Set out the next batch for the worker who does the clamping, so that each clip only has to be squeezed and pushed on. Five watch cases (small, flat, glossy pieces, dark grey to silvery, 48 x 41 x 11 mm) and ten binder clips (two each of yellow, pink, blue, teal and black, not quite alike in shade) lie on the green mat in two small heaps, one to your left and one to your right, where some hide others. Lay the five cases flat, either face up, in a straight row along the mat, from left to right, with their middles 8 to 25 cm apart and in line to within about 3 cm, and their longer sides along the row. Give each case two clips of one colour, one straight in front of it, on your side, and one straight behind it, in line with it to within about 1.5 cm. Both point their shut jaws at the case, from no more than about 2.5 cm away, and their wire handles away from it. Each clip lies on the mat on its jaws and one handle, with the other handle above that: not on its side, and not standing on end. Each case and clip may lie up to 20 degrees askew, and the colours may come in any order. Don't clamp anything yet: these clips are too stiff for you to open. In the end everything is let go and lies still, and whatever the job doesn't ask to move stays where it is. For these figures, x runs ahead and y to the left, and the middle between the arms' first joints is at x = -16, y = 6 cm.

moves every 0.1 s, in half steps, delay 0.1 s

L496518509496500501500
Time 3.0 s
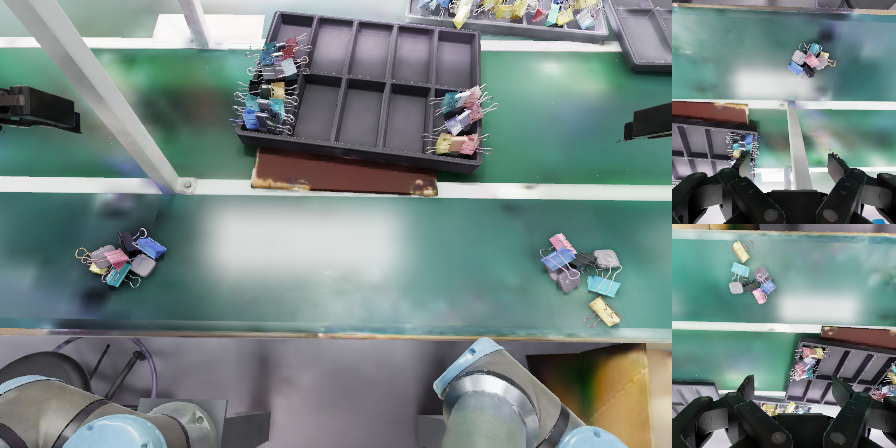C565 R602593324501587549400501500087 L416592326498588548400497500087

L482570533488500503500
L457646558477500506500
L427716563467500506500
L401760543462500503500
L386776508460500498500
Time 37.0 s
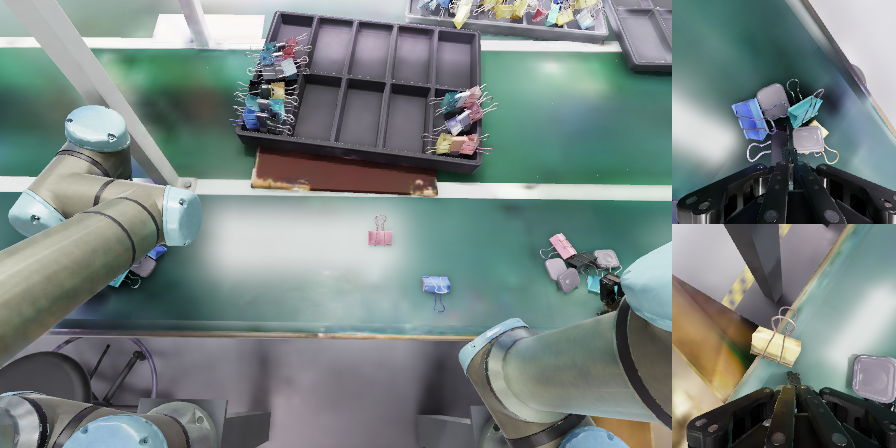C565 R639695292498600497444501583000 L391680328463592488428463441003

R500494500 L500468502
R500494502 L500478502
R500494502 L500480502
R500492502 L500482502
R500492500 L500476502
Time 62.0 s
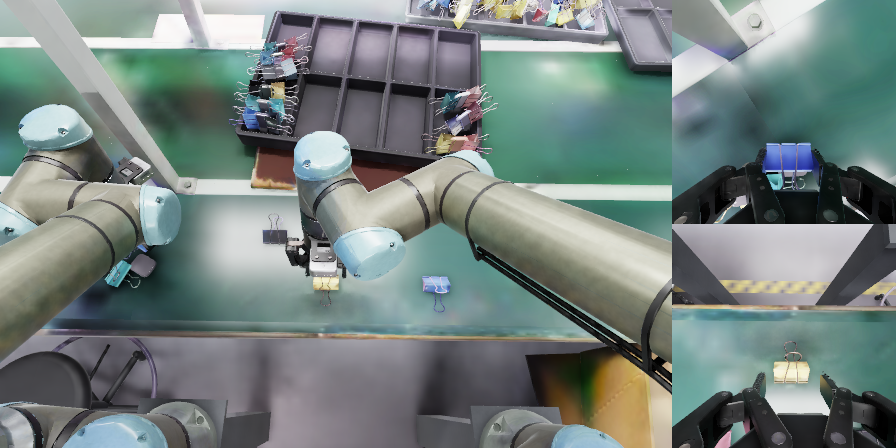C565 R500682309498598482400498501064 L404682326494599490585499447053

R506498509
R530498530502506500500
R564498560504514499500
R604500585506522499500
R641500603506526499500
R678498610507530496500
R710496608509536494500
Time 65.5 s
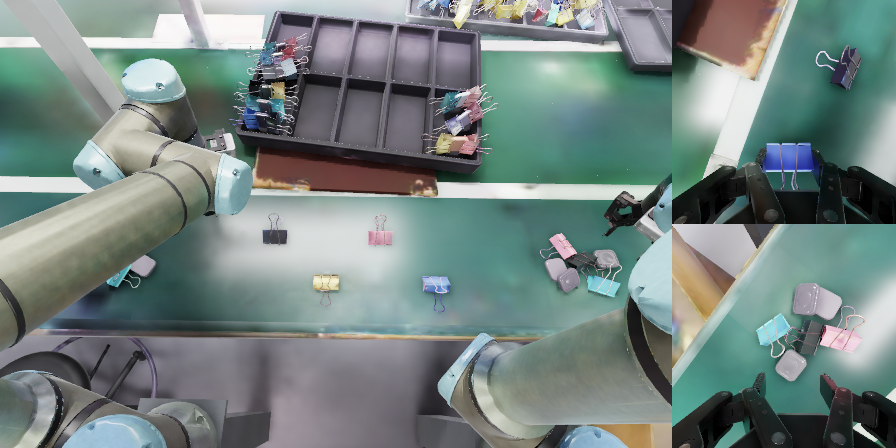C565 R649678322509599492437512577064 L440679347496600493527494404053

L700494541498596490490
L711496526498598490490
L717498510498600490490
L719500493498598490490
L715502477498596492490
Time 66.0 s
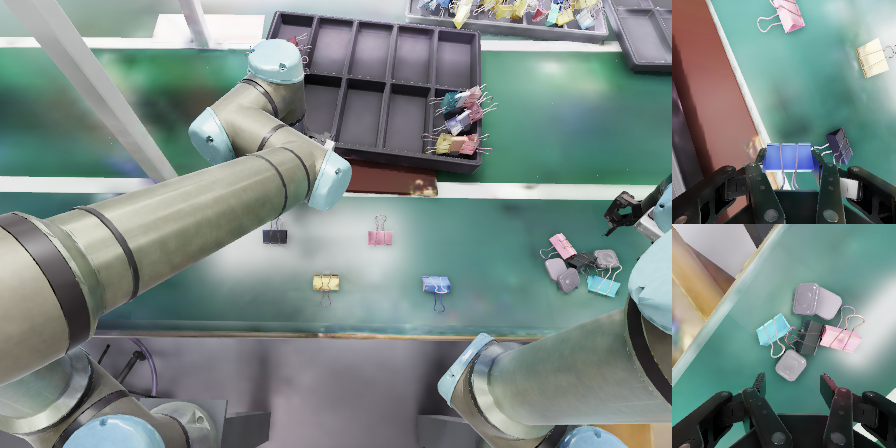C565 R649678322509599492437512577064 L486678355498600494453494412053

L707504463498592492490
L698506451498588492490
L683506440498582492490
L665506436498576492490
L644506433499568494490
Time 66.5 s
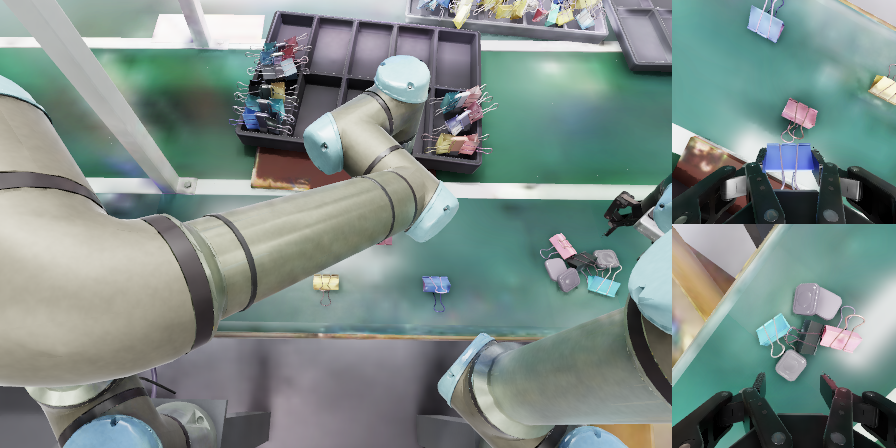C565 R649678322509599492437512577064 L535679344500600493405498469053

L623506438499558494490
L599506444499546496490
L572506457499534496490
L543504473500520498490
L517502487500510498490
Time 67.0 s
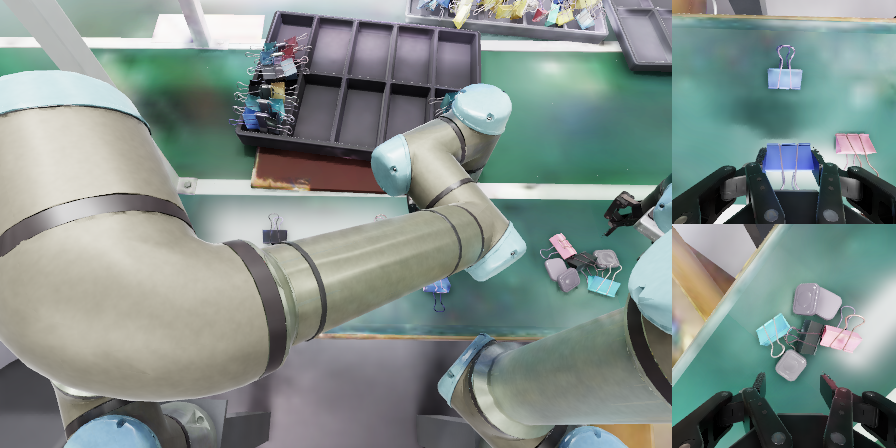C565 R649678322509599492437512577064 L557680333501600492400501503053

L503500497
hold
hold
hold
R500510500 L498510499
R500520498500498502500 L500518500
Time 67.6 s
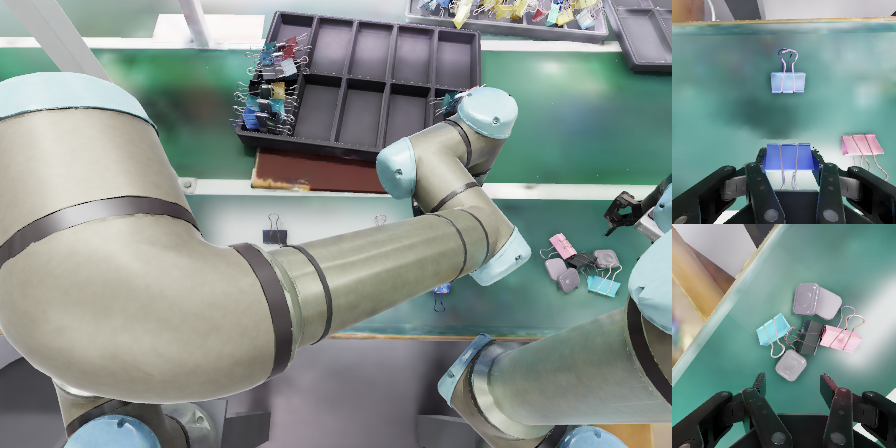C565 R649679322509599492437512577064 L557680332502600492400502504053

R501530498 L500526500
R501528498500496502500 L500526500
R502520500 L498518500
R500516498 L500516500
R500518498 L500518500
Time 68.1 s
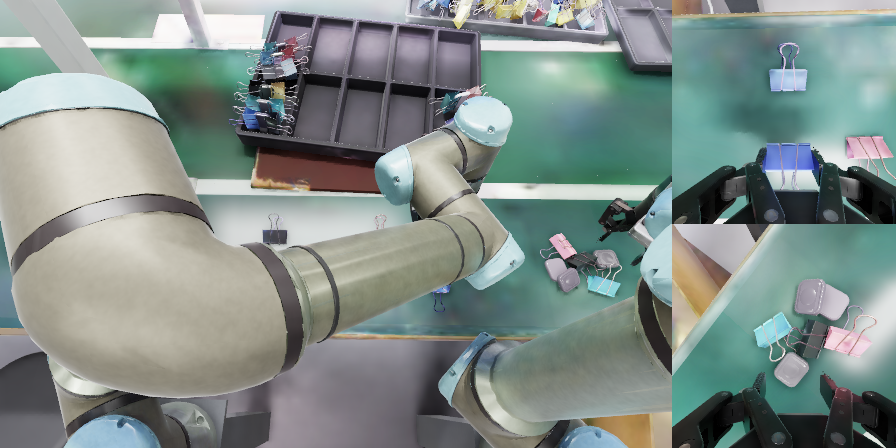C565 R649684322508599492436511576064 L557685332502600492400502504053

R500520498 L498520500
R502518500 L498518500
R502516500 L498516500
R502516500 L500516500
R500514500 L500514500
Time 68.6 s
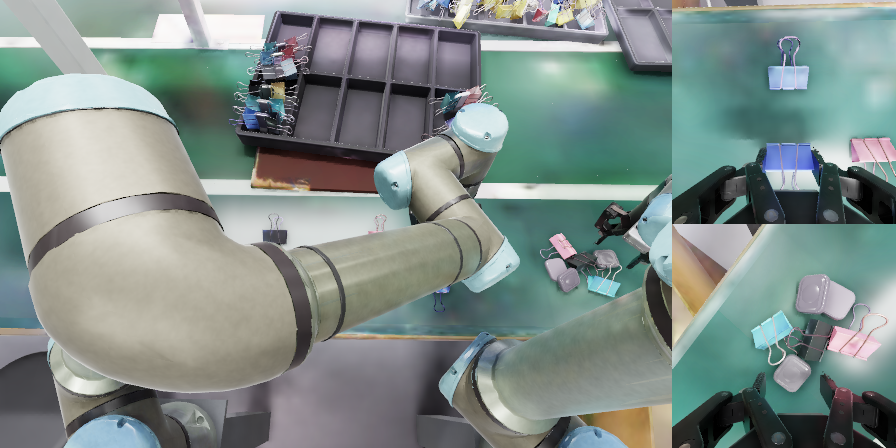C565 R649688321508599492436511576064 L557688332502600492400502504053

R500512500 L500512500
R500512500 L498512500
R500510500 L498510500
R500510500 L498510500
R500508498 L500510500
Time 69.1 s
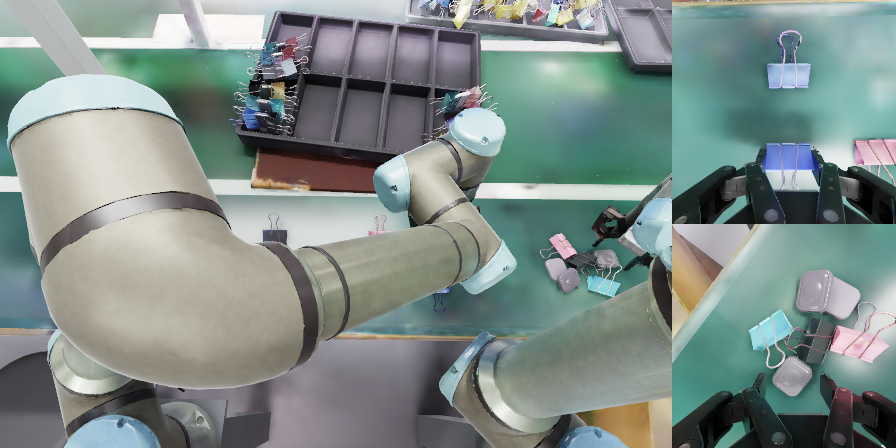C565 R649690321508599492436511576064 L557690332502600492400502504053

R500508500 L500510500
R500506500 L500508500
R500506500 L498506500
R500506500 L498506500
R500506500 L498506500
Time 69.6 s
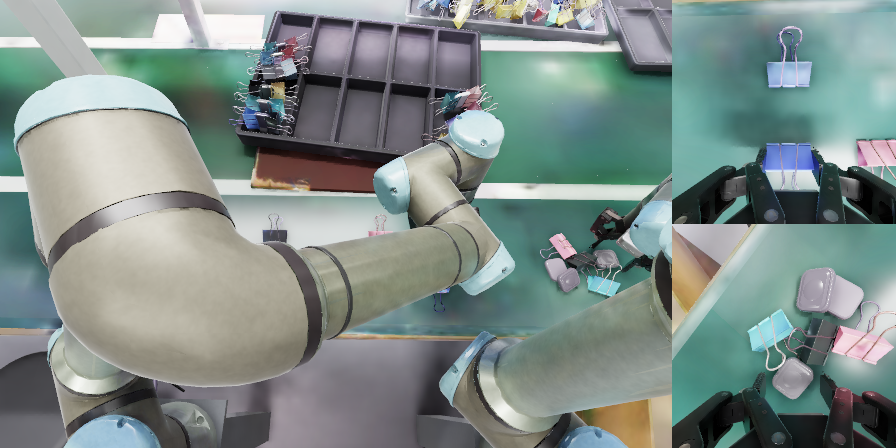C565 R649692321508599492436511576064 L557692332502600492400502504053

R500506500 L500508500
R500506500 L500508500
R500506500 L498508500
R500506500 L498506500
R500504500 L498506500
